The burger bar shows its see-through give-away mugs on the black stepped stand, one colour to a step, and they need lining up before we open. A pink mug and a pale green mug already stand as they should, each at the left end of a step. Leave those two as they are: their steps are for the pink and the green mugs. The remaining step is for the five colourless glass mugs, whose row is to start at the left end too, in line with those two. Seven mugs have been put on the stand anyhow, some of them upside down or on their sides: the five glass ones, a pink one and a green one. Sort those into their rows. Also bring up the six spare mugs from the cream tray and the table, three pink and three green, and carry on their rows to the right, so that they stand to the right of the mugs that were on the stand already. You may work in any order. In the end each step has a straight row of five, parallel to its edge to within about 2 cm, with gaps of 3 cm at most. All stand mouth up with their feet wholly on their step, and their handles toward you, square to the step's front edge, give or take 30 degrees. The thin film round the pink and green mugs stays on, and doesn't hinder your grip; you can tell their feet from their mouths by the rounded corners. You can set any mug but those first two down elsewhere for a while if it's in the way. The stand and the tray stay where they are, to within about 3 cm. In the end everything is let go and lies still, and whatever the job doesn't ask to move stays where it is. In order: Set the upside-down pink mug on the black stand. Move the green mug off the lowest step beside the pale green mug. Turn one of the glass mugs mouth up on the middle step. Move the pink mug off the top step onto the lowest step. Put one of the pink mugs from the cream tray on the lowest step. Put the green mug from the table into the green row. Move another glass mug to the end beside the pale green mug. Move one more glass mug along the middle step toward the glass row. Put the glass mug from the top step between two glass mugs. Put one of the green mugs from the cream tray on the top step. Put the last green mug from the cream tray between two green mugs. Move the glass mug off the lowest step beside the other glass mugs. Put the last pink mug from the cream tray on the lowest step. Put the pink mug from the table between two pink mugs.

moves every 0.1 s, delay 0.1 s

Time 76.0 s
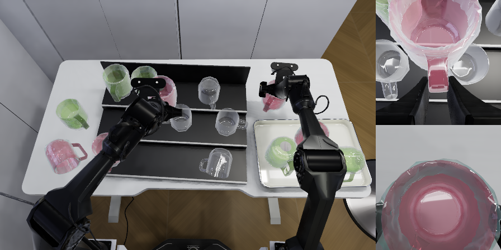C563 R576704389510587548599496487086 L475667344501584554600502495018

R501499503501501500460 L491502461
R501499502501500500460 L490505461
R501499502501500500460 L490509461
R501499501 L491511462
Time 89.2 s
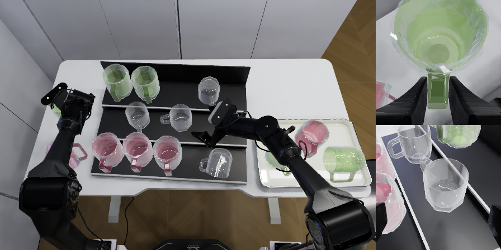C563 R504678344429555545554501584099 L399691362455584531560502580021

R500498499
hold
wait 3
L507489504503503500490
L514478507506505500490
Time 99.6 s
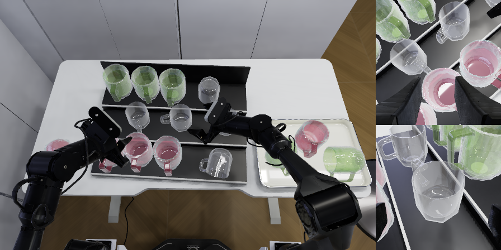C563 R500684350427550546552498585099 L453659322532573561572524434032

R475516514
R473517515
R475515514
R477513514501501501500
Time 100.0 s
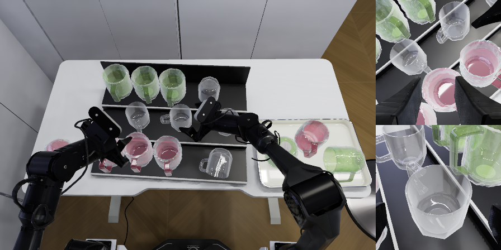C563 R492690355427551545552498586099 L453659322532573561572524434032

R481511512
R484509510
R488506507
R492503504
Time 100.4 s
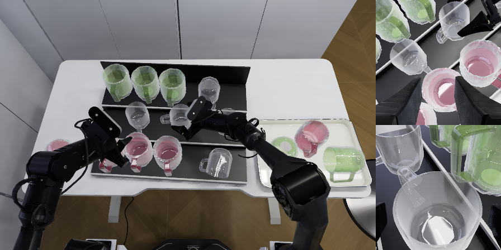C563 R486693358427550546552498585099 L453659322532573561572524434032

R495501502501500500460
R497500502501500500460
R499500501501499500460
R500499500500499500460
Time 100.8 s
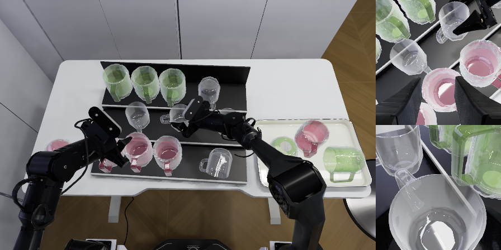C563 R485694359427550546553498585076 L453659322532573561572524434032

R500499500500499500460
R499499499500499500460
R499493499
R499487499
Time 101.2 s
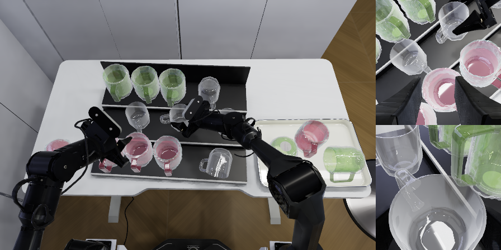C563 R485694359427550546552498585076 L453659322532573561572524434032

R500477499
R500466498
R499459498
R499455498502500502490
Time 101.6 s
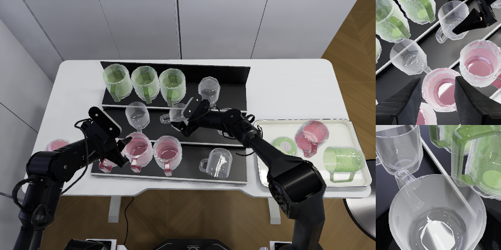C563 R485693359428553545552498585076 L453659322532573561572524434032

R500462498503500503490
R500472498503500503490
R500480498502500502490
R500482499502500502490
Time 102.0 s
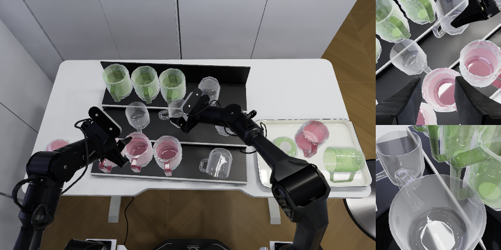C563 R484686359428553545552498585076 L453659322532573561572524434032

R500481499502500502490
R499481499503500503490
R500483499503500502490
R500489500
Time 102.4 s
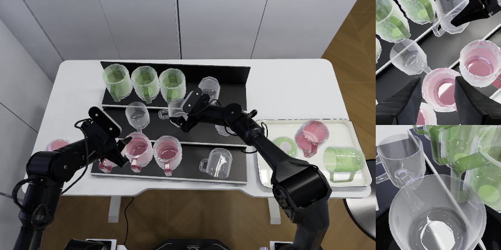C563 R484684359427552545552498586076 L453659322532573561572524434032

R500494501
hold
hold
hold
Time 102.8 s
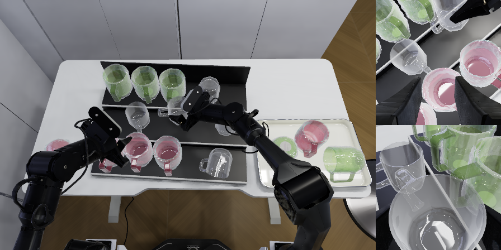C563 R484682359427551546552497585076 L453659322532573561572524434032

R499498499
R498496498500498500490
R490489490504492499490
R483484483507487497490
R478483478510483496490
R475483475511481495490
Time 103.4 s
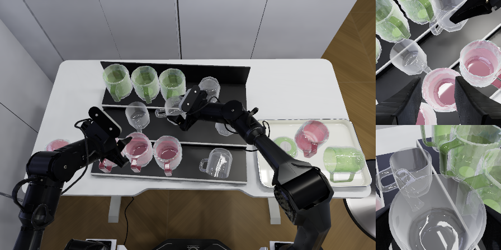C563 R481678357424550542545493589076 L453659322532573561572524434032

R476485476512480495490
R478487478512480495490
R481490482512481494490
R483494485511481493490
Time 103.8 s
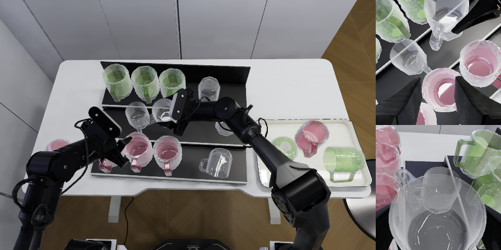C563 R473671348418548530523480595076 L453659322532573561572524434032

R483495486511482493490
R483493486511482492490
R484493488510485493490
R485494488509487493490
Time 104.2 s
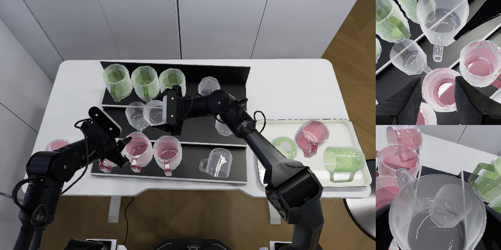C563 R468665343416551518498465594076 L453659322532573561572524434032

R491500493505492496490
R495505498501497497490
R497508502
R498508505
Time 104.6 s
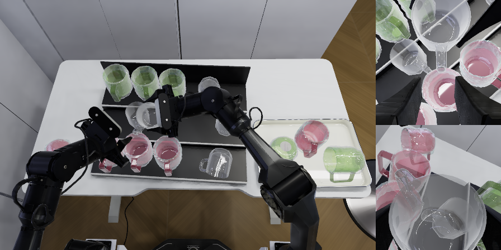C563 R465663340416553513489460591076 L453659322532573561572524434032

R498508504
R498507503
R499506503
R499504503
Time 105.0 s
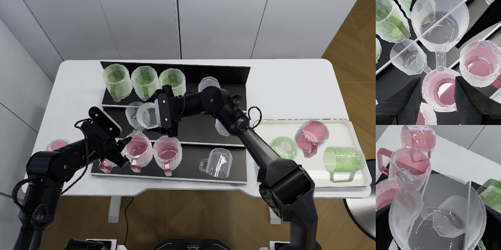C563 R465664341417554513489461591076 L453659322532573561572524434032

R499502502
hold
hold
hold
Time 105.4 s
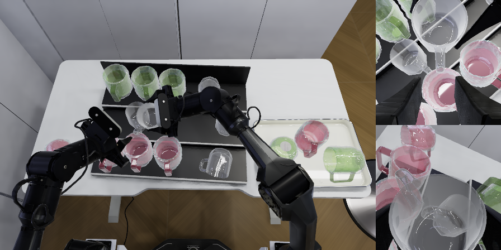C563 R465665341417554513489462592076 L453659322532573561572524434032

hold
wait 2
L504507506
L507514512
L508517516
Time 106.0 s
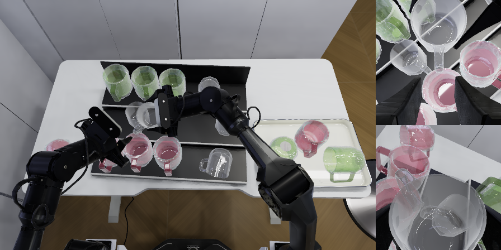C563 R465665342417554514490461592076 L453659322532572561571524434032

L507520517
L506519515
L505517513499499500500
L504514511
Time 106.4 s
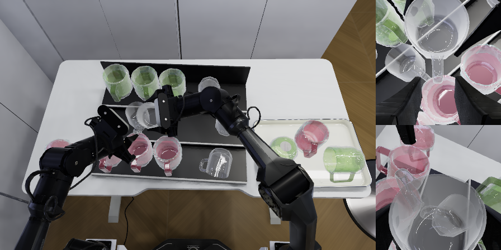C563 R465665342417554514490461592076 L456663326532572561571524434032

L504513510
L504511509
L503511508
L502511507
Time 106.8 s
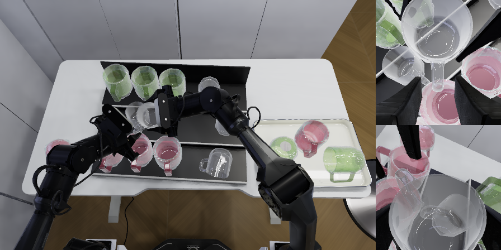C563 R465665342417554514490461592076 L457666329533572561571524434032

L502511507
L502511507
L502511507
L501509506499499500468
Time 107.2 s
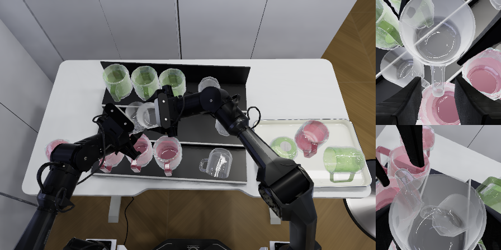C563 R465665342417554514490461592076 L458667330533572561571524434032

L501508504499499500468
L500507503499500500483
L500507503499500500488
L500506503499500501488
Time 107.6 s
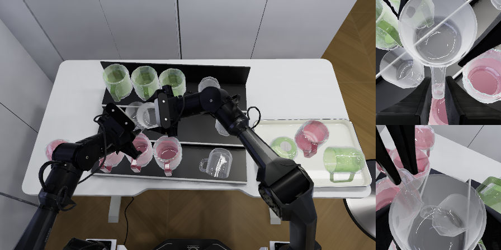C563 R465665342417554514490462592076 L458668330533572561571524434013

L501506503499500500488
L500506503
L500505502
L500504501
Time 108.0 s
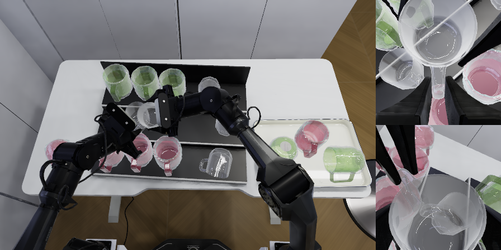C563 R465666342418555514490461592076 L458669331533572561571524434013

R500498499 L499503500
R500498498 L499503500
R500498498 L499502500
R500498499
R499497499
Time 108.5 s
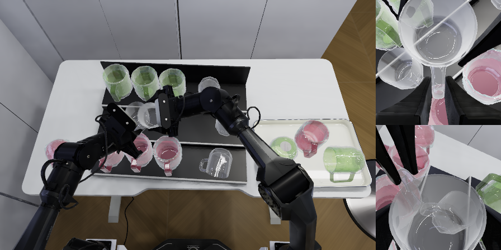C563 R465667342418555514490462592076 L459669331533572561571523434013

R500497499
R500497499501499501525
R500497499501499501525
R500497499500499501520
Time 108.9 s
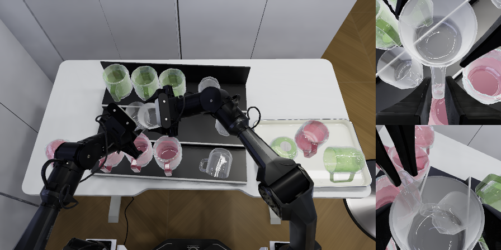C563 R465663342416553514491461591097 L458672330532575558571522433013

R500506501 L501490501
R501514502499500497500 L502484503505499498490
R501514502498500497500 L502484503505499498490
R501513502499500497500 L501485503505499499490
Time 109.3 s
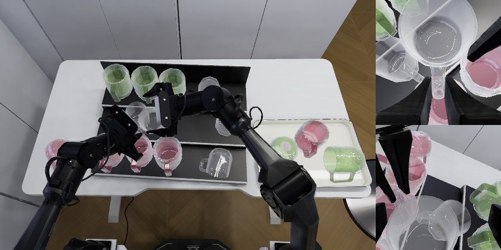C563 R465662341415551515491460591099 L458673330531576557571521433013

R501512501499500497500 L501488502504500499490
R501508501 L501493502
R508501500 L501498501
R514494498
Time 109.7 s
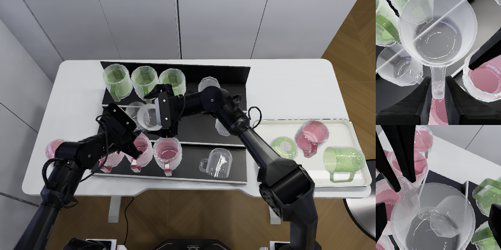C563 R465664342417553514490460591099 L458670331532574560572523434013

R523486496
R533476496
R540478500501501501500 L498497498499499500490
R542484503500502500500 L495493495
